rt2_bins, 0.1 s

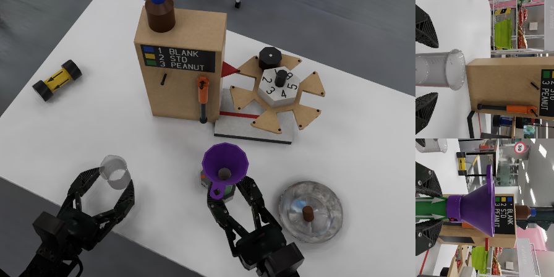R 396 79 135, 61 79 -3, 79 -61 1, 32. L 345 300 31, 98 0 -19, 0 -100 -1, 67. Camera 158 -4 826, 39 19 -90, 43 -90 0

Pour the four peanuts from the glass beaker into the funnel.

0 129 127 130 127 128 135 201 120 128 132 128 128 128 74
